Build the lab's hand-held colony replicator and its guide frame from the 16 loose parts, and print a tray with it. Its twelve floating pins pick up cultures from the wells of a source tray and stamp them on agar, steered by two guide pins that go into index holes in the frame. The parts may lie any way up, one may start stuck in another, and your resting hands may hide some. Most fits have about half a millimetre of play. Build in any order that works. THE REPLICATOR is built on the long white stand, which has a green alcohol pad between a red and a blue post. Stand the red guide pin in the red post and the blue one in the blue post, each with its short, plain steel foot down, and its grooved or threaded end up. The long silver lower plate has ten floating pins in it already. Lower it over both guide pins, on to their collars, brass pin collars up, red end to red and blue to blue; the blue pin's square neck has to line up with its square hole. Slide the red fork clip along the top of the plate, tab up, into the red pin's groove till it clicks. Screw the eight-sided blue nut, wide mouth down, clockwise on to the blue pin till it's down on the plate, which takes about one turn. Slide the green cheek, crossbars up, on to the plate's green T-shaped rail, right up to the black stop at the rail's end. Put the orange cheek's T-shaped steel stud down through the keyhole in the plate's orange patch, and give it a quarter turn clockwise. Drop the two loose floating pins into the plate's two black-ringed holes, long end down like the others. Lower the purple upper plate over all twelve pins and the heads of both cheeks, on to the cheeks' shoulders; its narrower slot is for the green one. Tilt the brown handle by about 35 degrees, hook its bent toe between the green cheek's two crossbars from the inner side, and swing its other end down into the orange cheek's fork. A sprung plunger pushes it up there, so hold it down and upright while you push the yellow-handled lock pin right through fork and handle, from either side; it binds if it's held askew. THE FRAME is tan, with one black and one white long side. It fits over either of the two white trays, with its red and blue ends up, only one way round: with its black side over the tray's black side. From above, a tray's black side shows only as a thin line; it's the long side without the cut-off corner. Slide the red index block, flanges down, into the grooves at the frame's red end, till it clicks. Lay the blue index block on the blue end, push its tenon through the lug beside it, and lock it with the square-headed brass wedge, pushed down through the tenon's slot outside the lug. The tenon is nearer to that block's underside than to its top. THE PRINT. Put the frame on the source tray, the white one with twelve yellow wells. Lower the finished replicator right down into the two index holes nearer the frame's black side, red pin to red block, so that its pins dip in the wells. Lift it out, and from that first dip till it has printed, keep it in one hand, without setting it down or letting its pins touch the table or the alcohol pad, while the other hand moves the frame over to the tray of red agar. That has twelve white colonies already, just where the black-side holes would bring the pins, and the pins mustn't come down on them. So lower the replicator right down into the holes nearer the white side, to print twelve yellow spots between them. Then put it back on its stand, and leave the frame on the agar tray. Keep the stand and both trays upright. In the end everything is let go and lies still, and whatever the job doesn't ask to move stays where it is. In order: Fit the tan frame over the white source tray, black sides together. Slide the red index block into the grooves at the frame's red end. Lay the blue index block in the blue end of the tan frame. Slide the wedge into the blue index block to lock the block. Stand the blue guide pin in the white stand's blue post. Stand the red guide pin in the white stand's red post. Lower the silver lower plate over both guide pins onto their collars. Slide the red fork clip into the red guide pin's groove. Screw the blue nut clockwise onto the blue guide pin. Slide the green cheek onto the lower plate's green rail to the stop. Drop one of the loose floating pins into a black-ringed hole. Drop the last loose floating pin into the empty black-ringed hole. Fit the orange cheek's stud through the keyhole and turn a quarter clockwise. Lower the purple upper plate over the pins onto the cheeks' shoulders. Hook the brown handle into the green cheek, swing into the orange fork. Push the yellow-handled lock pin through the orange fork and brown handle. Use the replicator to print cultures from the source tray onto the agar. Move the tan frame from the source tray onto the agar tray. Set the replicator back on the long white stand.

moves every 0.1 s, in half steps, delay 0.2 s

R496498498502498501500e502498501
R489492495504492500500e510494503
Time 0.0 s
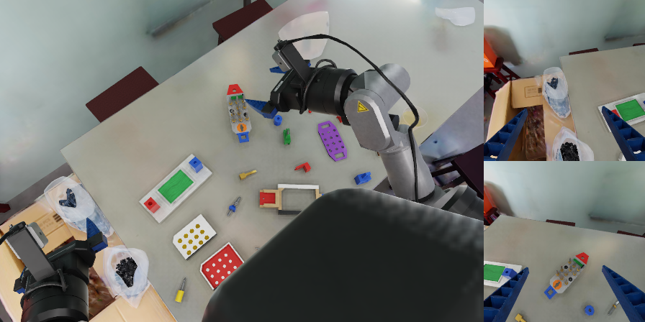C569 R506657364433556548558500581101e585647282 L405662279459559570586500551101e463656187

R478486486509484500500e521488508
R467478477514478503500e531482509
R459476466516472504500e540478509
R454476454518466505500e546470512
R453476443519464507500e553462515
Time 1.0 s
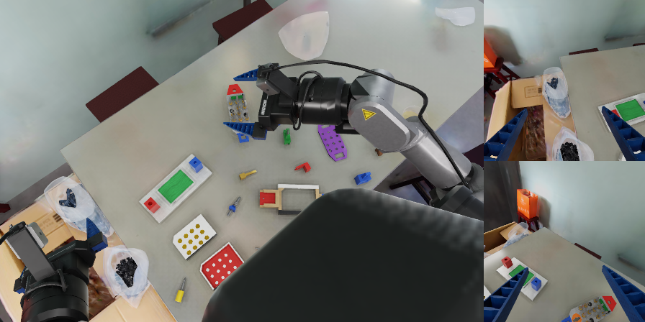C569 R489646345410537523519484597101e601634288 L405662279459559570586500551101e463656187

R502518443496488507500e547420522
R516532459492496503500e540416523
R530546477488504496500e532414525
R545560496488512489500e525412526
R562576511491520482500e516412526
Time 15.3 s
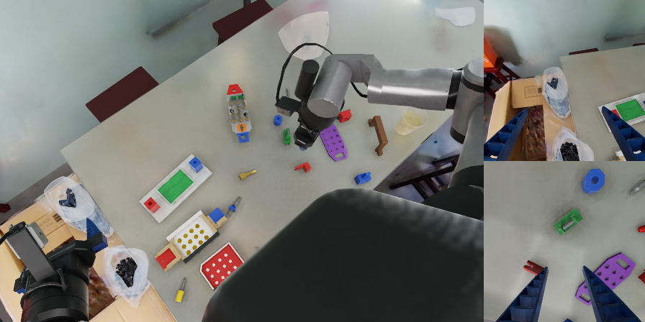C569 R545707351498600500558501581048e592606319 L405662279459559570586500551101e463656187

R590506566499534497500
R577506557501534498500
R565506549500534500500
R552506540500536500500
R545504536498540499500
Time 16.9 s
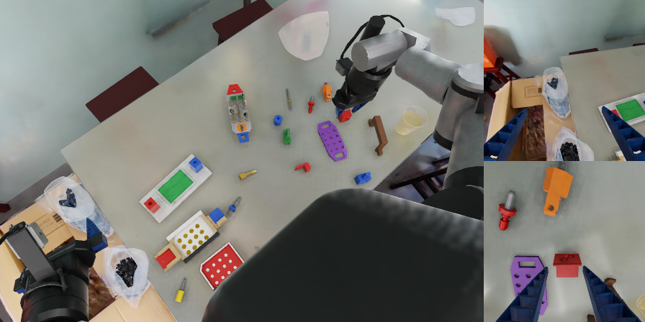C569 R576713374499600500594501533048e588611319 L405662279459559570586500551101e463656187

R500526500
R500514500501500498471
R500506500501500498471
R502502501500498500483
R504502500500500500489
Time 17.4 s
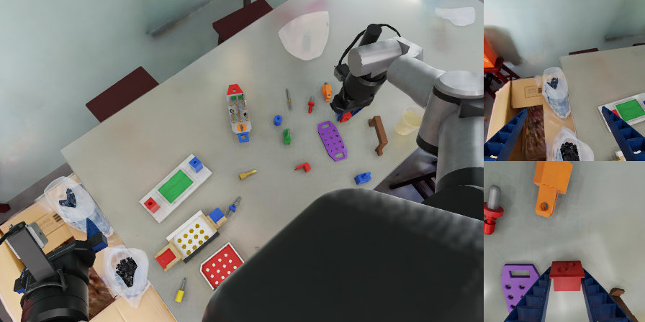C569 R576718374499600500595501532033e584615320 L405662279459559570586500551101e463656187

R501502498500502500489
R499502497500500500489
R501488498
R504476497
R505472498
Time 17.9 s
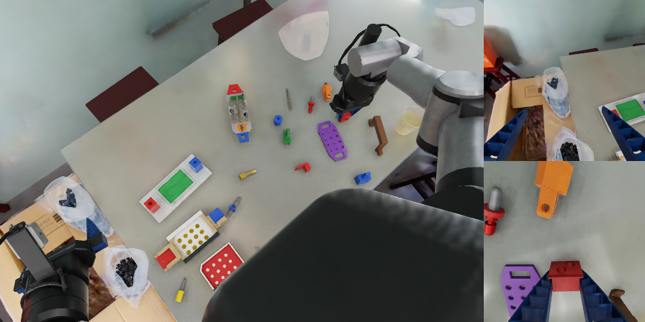C569 R576718374499600500595501533030e584615320 L405662279459559570586500551101e463656187

R505476498
R504488497
R504496497
R502502496
hold
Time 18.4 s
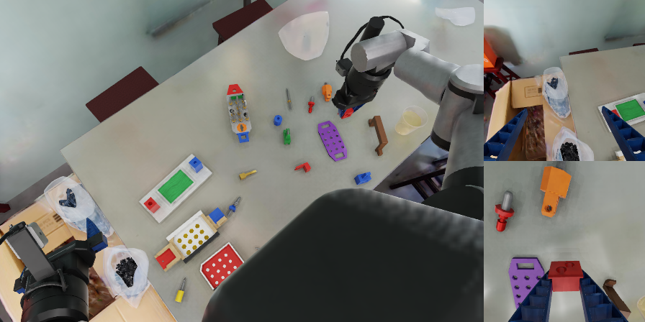C569 R576713375499600500594501533030e588611319 L405662279459559570586500551101e463656187

hold
L502496505502502501500e499500502
L509486518505506503500e495500502
L519470539512512504500e490498506
L534454557518520505500e484498510
L544440572523526507500e478496512
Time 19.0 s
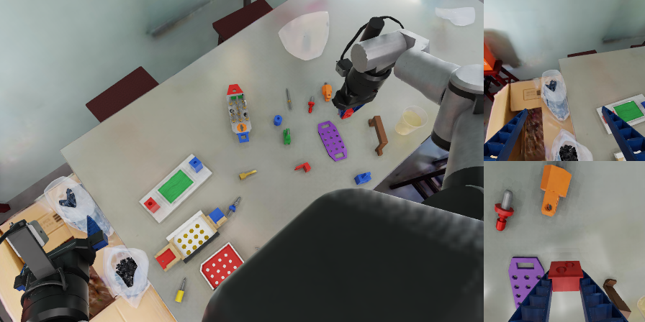C569 R576713374499600500594501533030e588611319 L406660282460556573587499548101e463656188

L558424581527532509500e473494513
L571410585531536509500e470494516
L585394584537538507500e468492520
L600384577541540507500e466490519
L609372569544542506500e462488521
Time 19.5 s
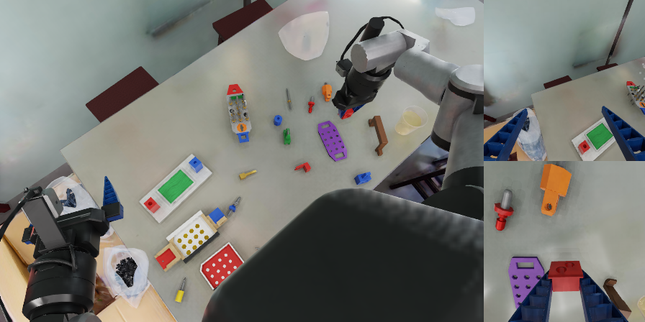C569 R576713374499600500594501533030e588611319 L421641301480534592597496523101e457655191

L617366552544542502500e459486524
L619358535546542498500e458482526
L618358519547542495500e456480525
L609358501547540490500e456478525
L598362487545538487500e455474527
